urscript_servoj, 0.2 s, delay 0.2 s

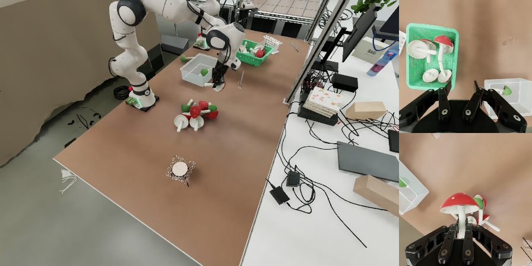R joints -1 15 20 -107 -4 103 -28, 505 -361 236, -28 -9 -96, 74 -66 -15, 18. L joints -36 -16 11 -138 0 126 -20, 427 329 282, 7 -8 -99, -9 -99 7, 65. Camera 851 -1144 874, -31 51 -80, 87 48 -2
servoj([-0.0161, 0.2630, 0.3533, -1.8592, -0.0732, 1.7938, -0.4848]) # right
rq_move(202) # right
servoj([-0.6258, -0.2864, 0.1971, -2.4089, 0.0017, 2.2061, -0.3490]) # left
rq_move(66) # left

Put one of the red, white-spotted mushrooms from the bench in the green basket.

servoj([0.0097, 0.2114, 0.3894, -1.8850, 0.1050, 1.7429, -0.3063]) # right
rq_move(254) # right
servoj([-0.6750, -0.3680, 0.0922, -2.4327, -0.0519, 2.1942, -0.5266]) # left
rq_move(67) # left
